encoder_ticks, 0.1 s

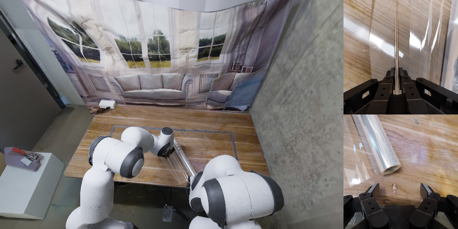R joints -18 0 27 -168 -149 153 101, 322 -213 44, 59 -14 -80, 10 -97 24, 72. L joints -17 29 -8 -125 9 152 -108, 503 13 22, -1 1 -100, 52 -85 -1, 7. Camera -54 -47 1145, 66 4 -75, 8 -100 2
1842,2053,2359,132,356,3790,3201,72,1851,2374,1959,631,2147,3780,822,7

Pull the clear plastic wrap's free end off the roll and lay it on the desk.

1842,2053,2359,132,356,3790,3201,72,1852,2364,1955,630,2144,3775,823,0
